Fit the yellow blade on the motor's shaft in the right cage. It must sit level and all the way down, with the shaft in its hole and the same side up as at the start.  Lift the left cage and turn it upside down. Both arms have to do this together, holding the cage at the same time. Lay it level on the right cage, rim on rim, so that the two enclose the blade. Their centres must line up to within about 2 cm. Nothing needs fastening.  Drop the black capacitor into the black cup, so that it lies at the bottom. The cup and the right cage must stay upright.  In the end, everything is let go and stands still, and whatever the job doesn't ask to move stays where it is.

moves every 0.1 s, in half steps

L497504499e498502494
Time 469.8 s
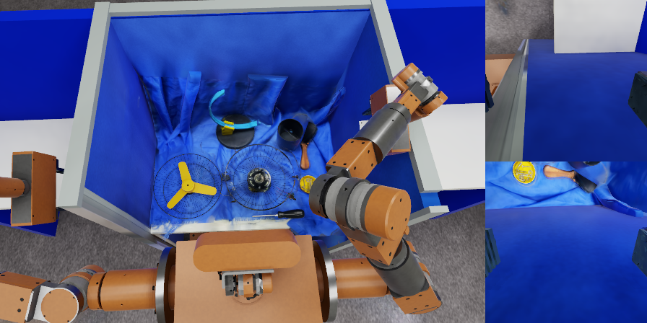C568 R590692347500595530494470595088e535603274 L383695304498597526493474596088e319659260

R501494504 L489512498499496498500e493508477
R501496504 L479526495499488496500e489518455
L469540493497484493500e487528432
L463554487496480491500e486538409
R501496502 L457568478498476488500e491546392
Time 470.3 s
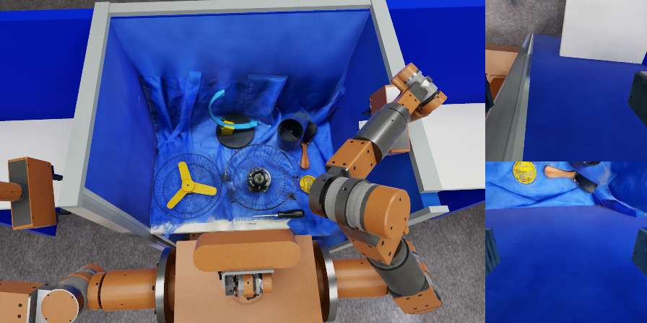C568 R590692347500595530493470595088e535603274 L377705302502598522478479595088e317665245

L454580470496474484500e497556375
L455594462495472482500e506564365
L462606452497470480500e520570357
L473620440493468477500e537576351
L487626434495470476500e552580351
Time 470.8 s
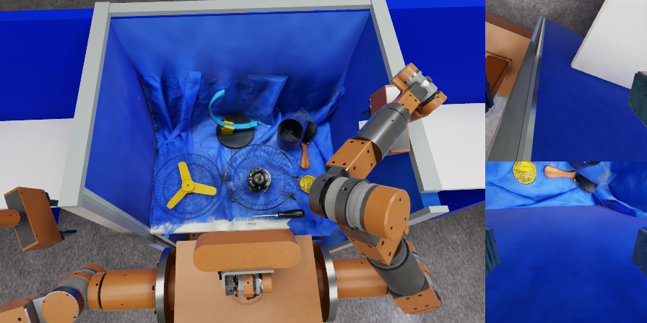C568 R590692347500595530493470595088e535603274 L368733291515597520451490586088e322682210

L507630429499472475500e570584353
L531632426500472472500e589586359
L559630426499472470500e602586371
L584622433501476470500e614582385
L605610445505478468500e624576399
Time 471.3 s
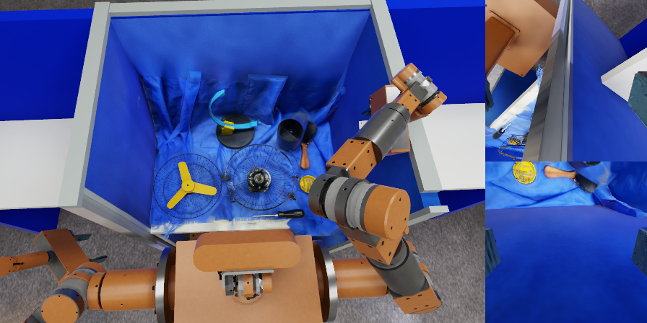C568 R590692347500595530493470595088e535603274 L381766273534590526431506572088e346703177

L624594454506480470500e631570411
L637576466508482471500e633562427
L643556481511486472500e630552442
L641538493510488475500e621544458
L631522505510488477500e610538468
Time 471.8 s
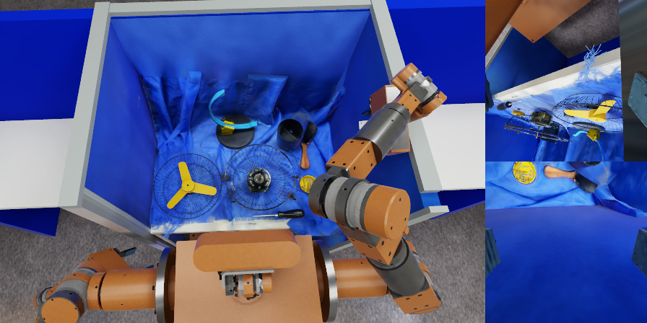C568 R590692347500595530493470595088e535603274 L416783267551577538424520562088e377716161

L614508512512490480500e598528477
L595500513509492486500e582518484
L569496512507494491500e558514490
L540494510506498493500e535508495
L515496505e516504498
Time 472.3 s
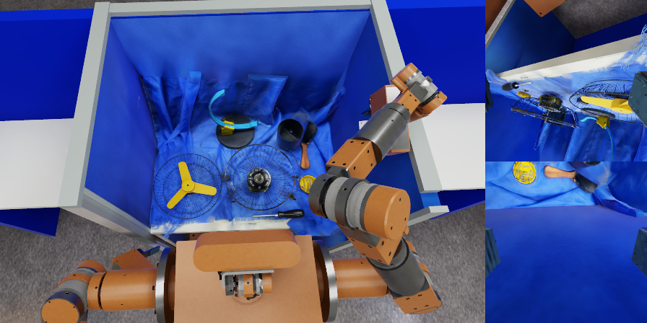C568 R590692347500595530493470595088e535603274 L434783269557569545423525559088e393721158

L503498503
hold
hold
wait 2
L505502502501502502500e507506502
L520508503503508503500e518522508
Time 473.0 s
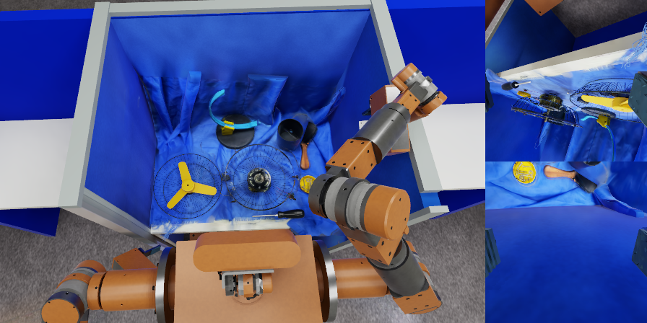C568 R590692347500595530493470595088e535603274 L436783269557569545424524560088e395723159

L543516507505518507500e533544519
L564522512507526508500e545568534
L580524523511532511500e559582548
L590524528512538515500e570594565
L594518539515542516500e577598582
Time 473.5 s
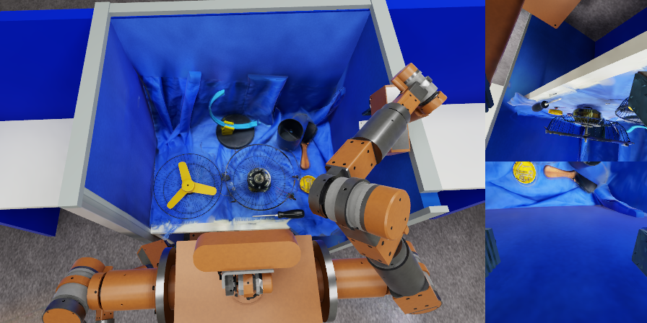C568 R590692347500595530493470595088e535603274 L455791272560573532443511582088e409742171

L596510549517544517500e581598599
L591502557519544521500e587592614
L585488564519544523500e587582627
L578474569520542524500e587570638
L565462569521540526500e586554640
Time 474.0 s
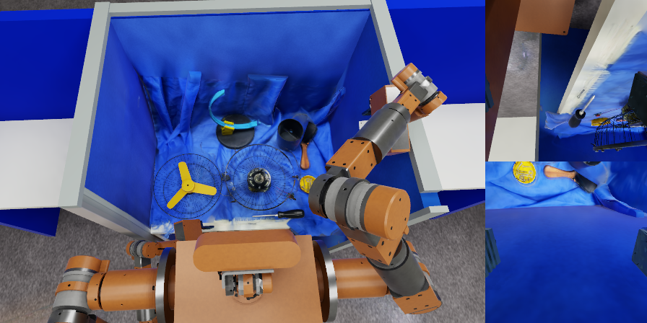C568 R590692347500595530493470595088e535603274 L476790285554582519482490598088e430762201

L554450567519536527500e582538640
L543442563518530525500e574522632
L533438554518524523500e566508616
L527440541514518520500e555498599
L521446533512514515500e544494582
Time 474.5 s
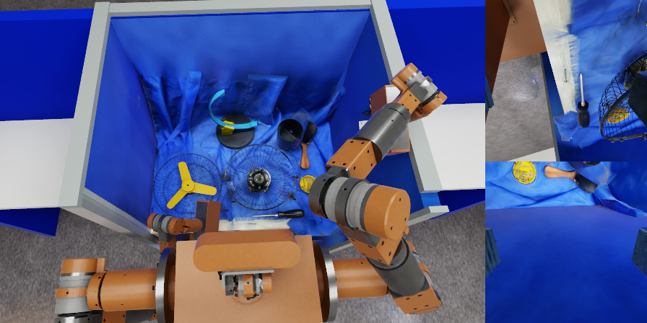C568 R590692347500595530493470595088e535603274 L485777297538590519510476597088e447767230

L513460523511510511500e533492558
L508476514507506506500e519494533
L504488505e510496515
L501496502
hold
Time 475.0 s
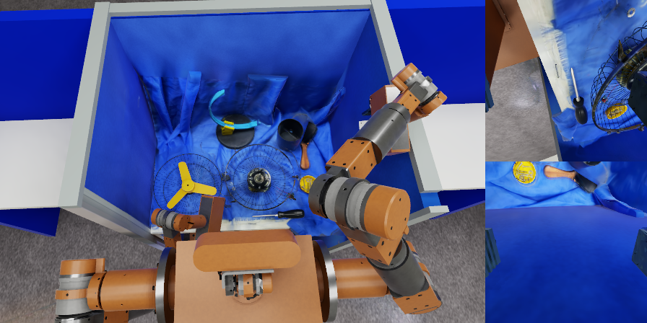C568 R590692347500595530493470595088e535603274 L486772300536591521514473595088e451766238

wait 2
L495506508499498503500e500500511
L482522526494494511500e499502530
L466538550486488520500e499500558
L449548569484480530500e497498581
L434548583480474538500e494494596
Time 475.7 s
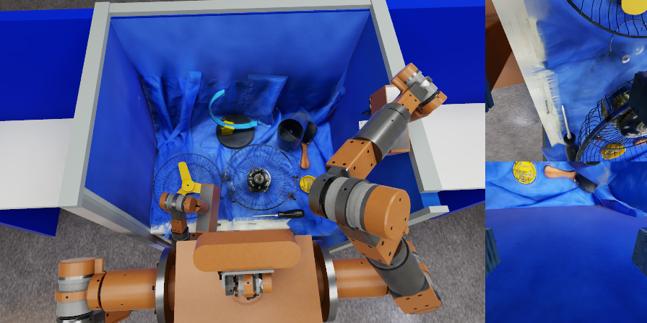C568 R590692347500595530493470595088e535603274 L477782311516598513507485599088e450766250

L421540590479472540500e494486612
L414524593480468544500e493478616
L410508590481466546500e493470616
L415488580485468544500e493464610
L421474569488470541500e492462597
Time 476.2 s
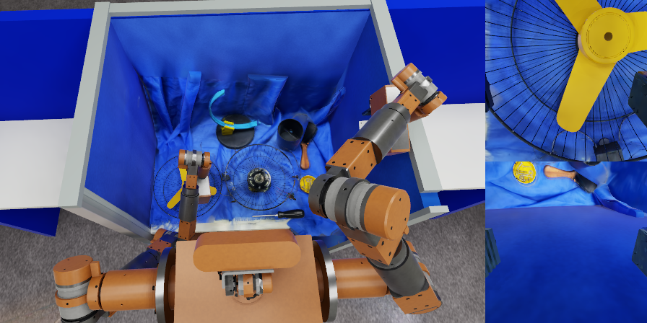C568 R590692347500595530493470595088e535603274 L455785332474596494480501598088e449759278

L434468557491474533500e495462581
L452470542495480526500e496468562
L471478524498488516500e497480536
L489490511498496507500e499492515
hold
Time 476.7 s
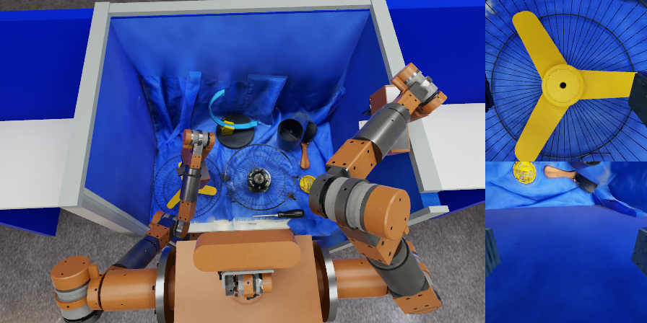C568 R590692347500595530493470595088e535603274 L446780340460590486468500595088e448754290

hold
hold
hold
L502512499500500500495
L502524499500500500495
L501528497
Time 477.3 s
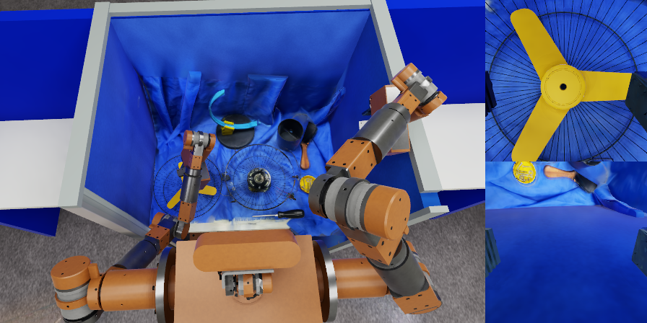C568 R590692347500595530493470595088e535603274 L445783340459590486467500595085e448754288

L501526497
L503526497499498498495
L503526497499498498495
L501524497
L501522497
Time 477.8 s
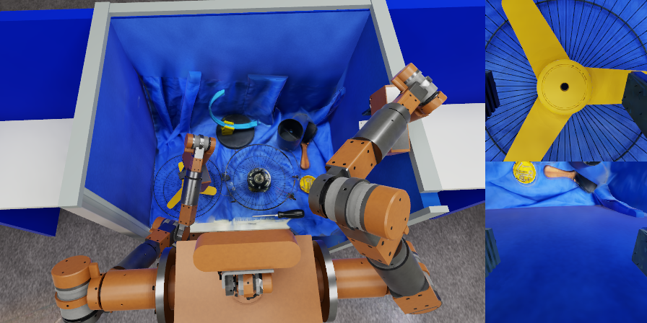C568 R590692347500595530493470595088e535603274 L446790339460590485466500594080e448756286

L501518497
L499516498500500500495
L500516500500500500495
L502516499
L502514499
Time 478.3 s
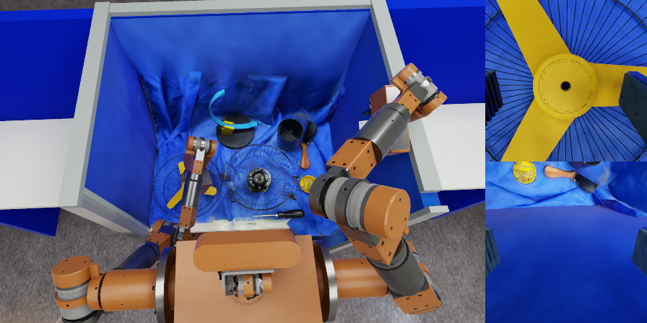C568 R590692347500595530493470595088e535603274 L446794339460590485467500594076e448757284

L499512498
L499510498
L500510500
L500508500
L500508500
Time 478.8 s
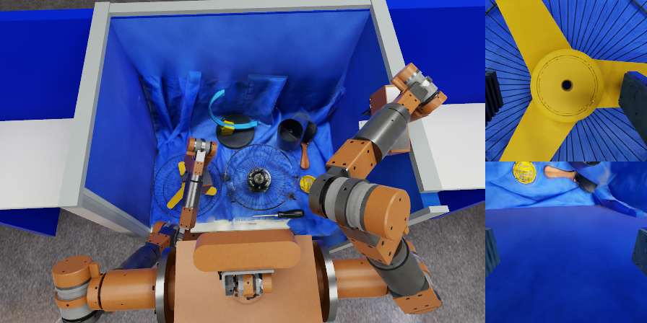C568 R590692347500595530493470595088e535603274 L446796339460590486467500594076e448757283

L502508499
hold
L500502500e491502504
L500504500e491502504
L498506501
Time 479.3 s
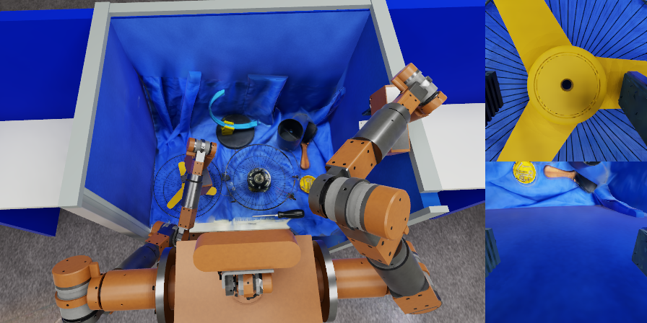C568 R590692347500595530493470595088e535603274 L446798339460591485466500594076e447758283

L500506500
L500504500
L500504500
L498504501
L500506500
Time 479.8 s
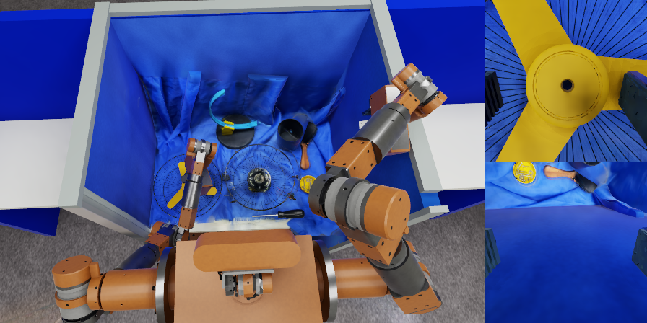C568 R590692347500595530493470595088e535603274 L446799339460591485466501594076e447758282

L500506500
L500504500
L500504500
L500504500
L500502500500498500492
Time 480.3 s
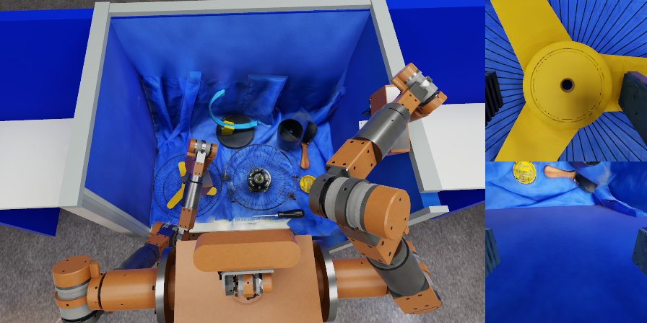C568 R590692347500595530493470595088e535603274 L446800339460590485466500594074e447758282

L500502500500498500492
L500500500500500500485
L500500500500500500485
L500500500500500500485
L500500500500500500485
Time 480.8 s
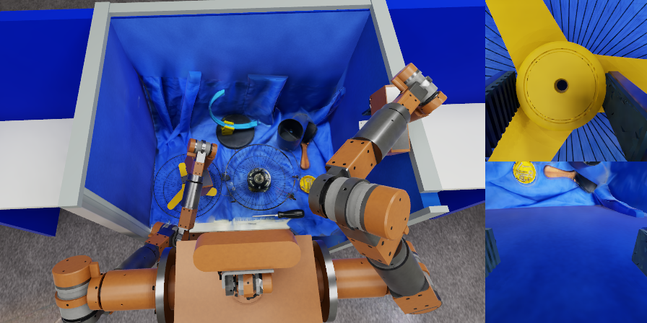C568 R590692347500595530493470595088e535603274 L446800339460590485466500594051e447758282

L500500500500500500485
L500500500500500500485
L500500500500500500492
L500500500500500500492
L500500500500500500492
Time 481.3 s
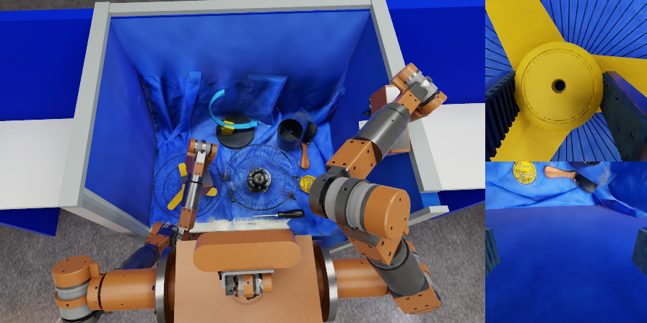C568 R590692347500595530493470595088e535603274 L446800339460590485466500594049e448758283

hold
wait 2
L499480509e507494508
L496430527501502502490e521472533
L496376540e536450555
L502352538e546434564
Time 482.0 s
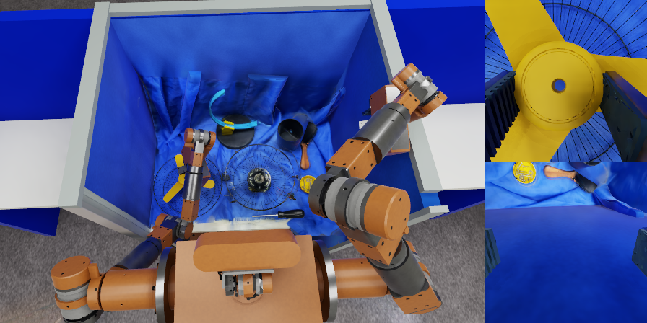C568 R590692347500595530493470595088e535603274 L445783344459590485467500594049e452752289

L506364528e543436556
L508410514501498497490e529454536
L504462505e512480515
L501492502
hold
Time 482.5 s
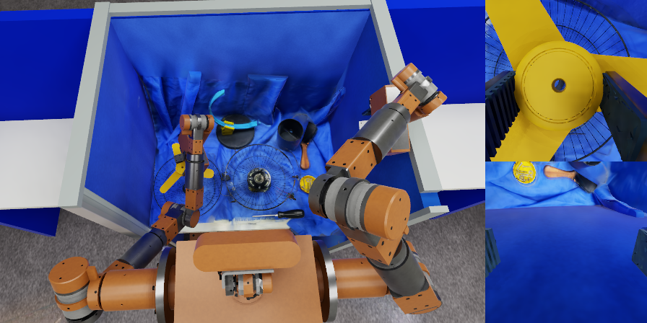C568 R590692347500595530493470595088e535603274 L445767347460590486466500594049e457744296

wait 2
L503500503502504499490e500500500
L515498516503518497490e498502501
L529496530505534496490e494502502
L544492543509548495490e493502503
L562488549510564494490e491504504
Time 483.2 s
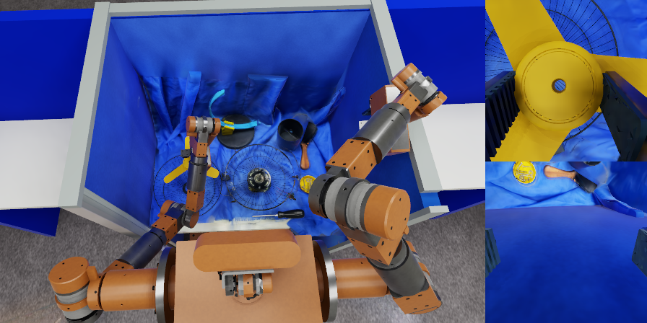C568 R590692347500595530493470595088e535603274 L454766354462593501495497600049e456744297

L577486550509576496490e489504504
L595486545510584498490e488504507
L610488535509590501490e485506506
L619492519508594503490e483506506
L626498503507596506490e483506506
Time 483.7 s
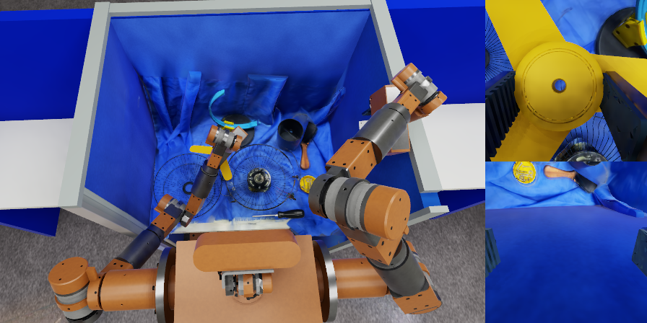C568 R590692347500595530493470595088e535603274 L483763362479592534571490570049e453745298

L625506484505596509490e481506507
L620514467504592509490e481506507
L609520454502586510490e483504506
L594524444502578510490e483504506
L576526441500568511490e485504506
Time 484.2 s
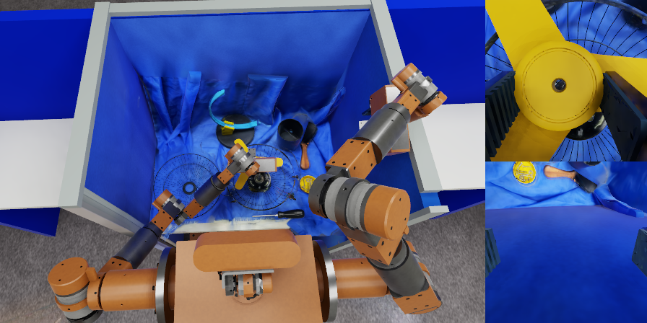C568 R590692347500595530493470595088e535603274 L512768351505590542600496496049e449747300

L558524445499556509490e490502506
L540520459500540506490e491502504
L520512475500522504490e494500502
L507504491501508502490e498500501
hold
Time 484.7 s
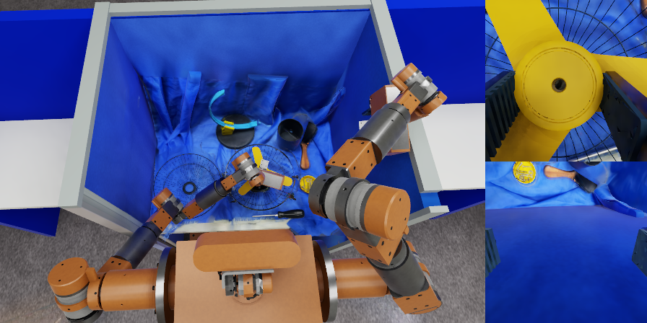C568 R590692347500595530493470595088e535603274 L520771343513591540596500471049e447747301

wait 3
L498504501
L498506501
L497504503
L499504503
L498504501
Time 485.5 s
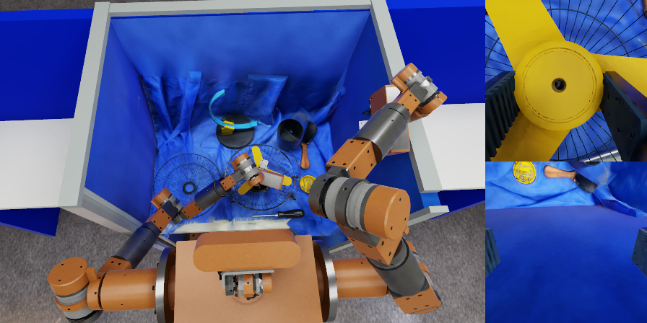C568 R590692347500595530493470595088e535603274 L520772344513591540596500470049e446747301

L498504501
L497504503
L497506503
L498504501
L498504501
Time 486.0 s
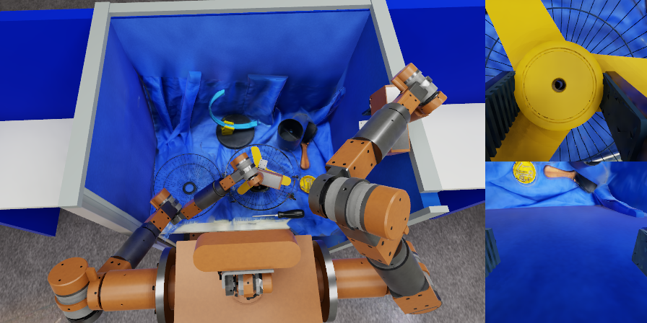C568 R590692347500595530493470595088e535603274 L519773344513591540596500471049e446748300

L498504501
L496504501
L499504503
L499504503
hold
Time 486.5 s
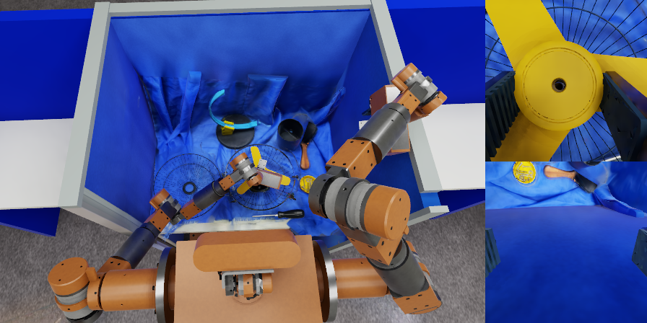C568 R590692347500595530493470595088e535603274 L519774345513591540596500471049e445748300

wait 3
L499502498
L497502497
L497504499
L498504501
L499506498
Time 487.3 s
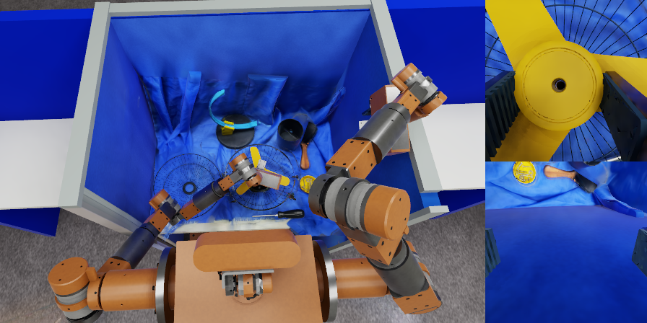C568 R590692347500595530493470595088e535603274 L518775345513591540596500471049e444749300

L499506498
L500504500
L500504500
L500504500
L500506500
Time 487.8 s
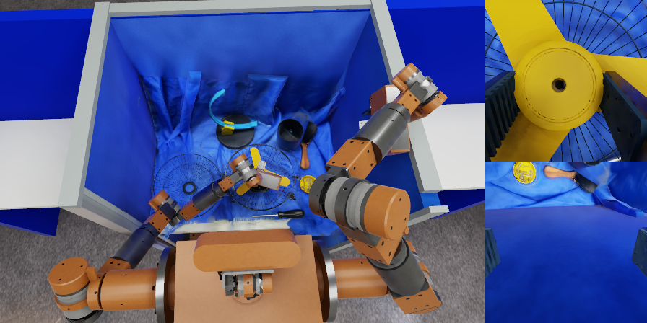C568 R590692347500595530493470595088e535603274 L518776344513591540595500470049e444749299

L500506500
L500506500
L499504498
L499504498
hold
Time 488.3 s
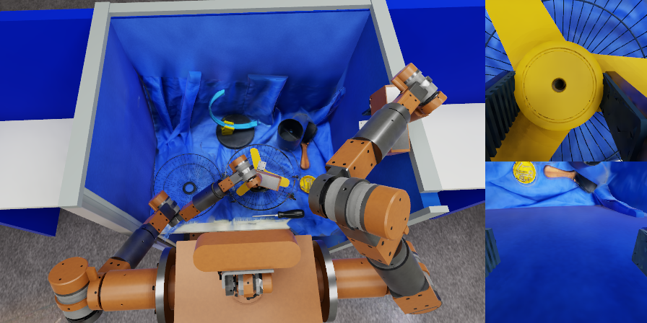C568 R590692347500595530493470595088e535603274 L518777344513591540595500470049e444750299

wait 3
L500508500
L500516500
L500512500
L498512501
L500514500
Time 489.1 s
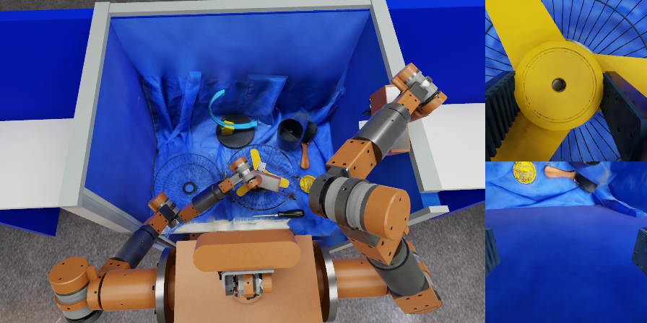C568 R590692347500595530493470595088e535603274 L518780344513591540595500470049e443751298

L499512498
L500510500
L500510500
L500510500
L500510500
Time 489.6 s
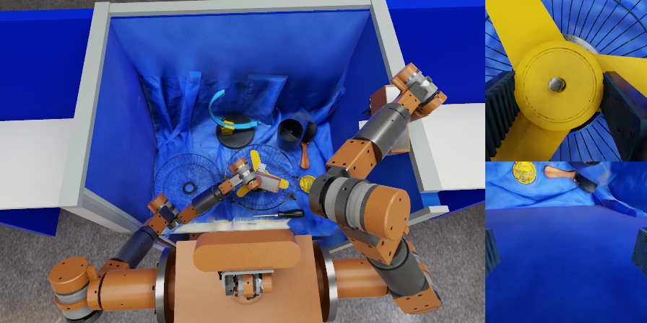C568 R590692347500595530493470595088e535603274 L518783344513591540595500470049e442752297

L500508500
L500508500
L500508500
L499506498
L499506498
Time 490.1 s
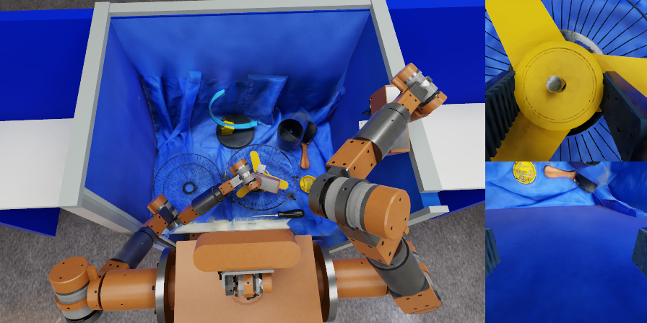C568 R590692347500595530493470595088e535603274 L518785344513591540595500470049e442753296

L500506500
L498504501
L498504501
L500504500
L500504500
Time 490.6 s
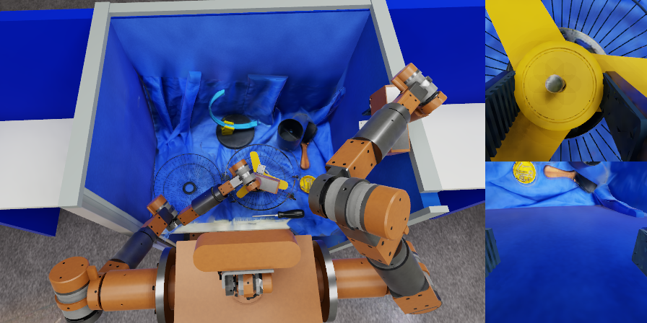C568 R590692347500595530493470595088e535603274 L518786344513591540595500470049e441753296

L500506500
L500506500
L500506500
L500504500
L500504500
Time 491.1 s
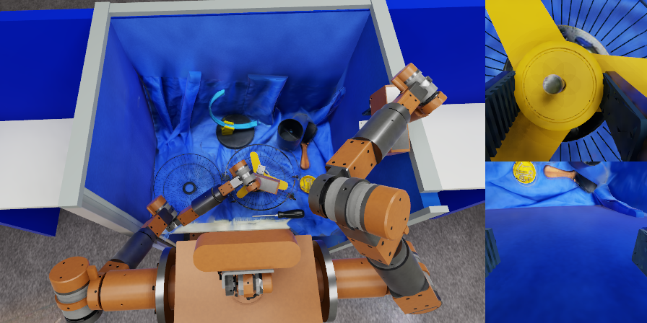C568 R590692347500595530493470595088e535603274 L518787344513591540595500470049e441754296

L500502500498500501514
L500502500498500501514
L500500500500500500509
hold
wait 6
L501466502e509488513
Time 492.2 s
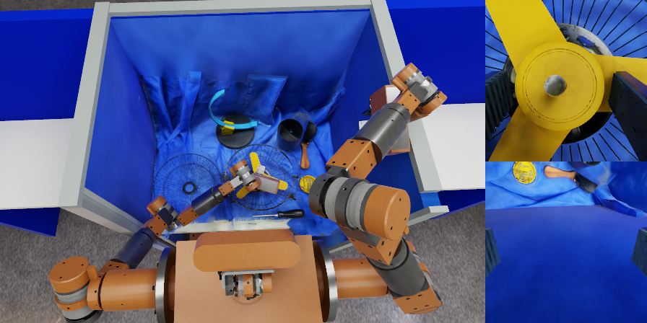C568 R590692347500595530493470595088e535603274 L517787344512591540596501470062e441753296

L501402502e523462538
L503388503e527454543
L505440502e513476523
L503486501
hold
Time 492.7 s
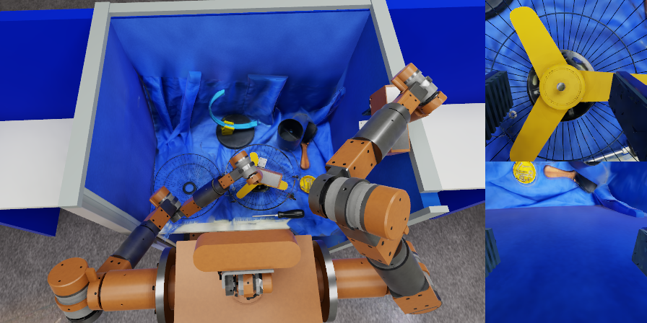C568 R590692347500595530493470595088e535603274 L518771345513591540595500470062e445747302

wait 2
L499500498501498497500e499504496
L500500496500492494500e497508493
L500498489496486489500e498510488
L501496485494480483500e495516482
L499496481493472477500e495522476
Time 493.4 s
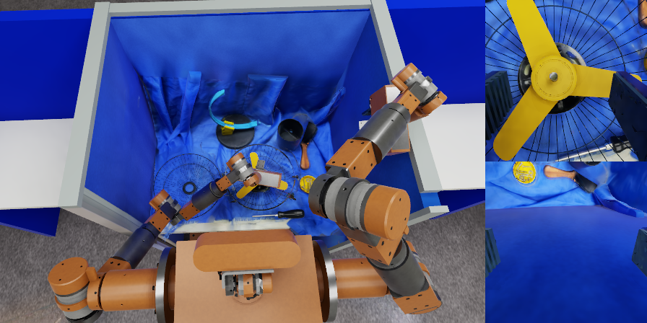C568 R590692347500595530493470595088e535603274 L519771342517590539598489482062e445749299

L496494478492466473500e492526469
L493494477489462470500e493528464
L491494478485458467500e493530460
L487492477484452465500e492530456
L482490475484448465500e490532452
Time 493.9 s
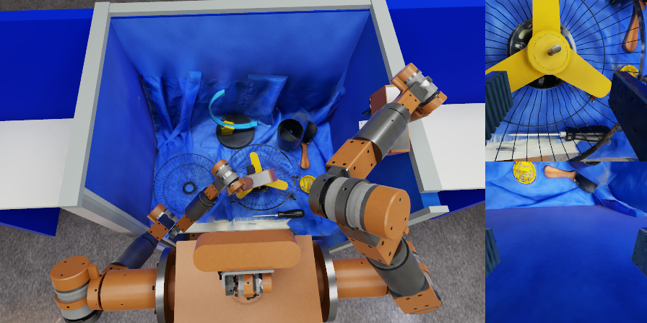C568 R590692347500595530493470595088e535603274 L517768336528588537589462523062e443757289

L478490476482446464500e491532450
L472492478481446462500e490532446
L468494478479444463500e487530445
L464494479478442466500e490526446
L461494483481444467500e492524445
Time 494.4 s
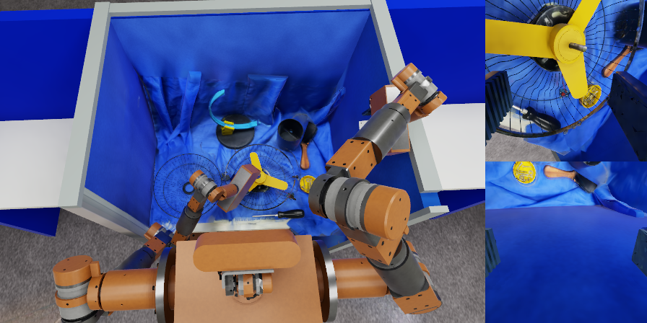C568 R590692347500595530493470595088e535603274 L509765331537584539548447570062e441764276

L459494482481446467500e489524444
L459498482480448469500e490520446
L457498484481450473500e492516452
L460498485484454474500e493514453
L463498487485460478500e492512458
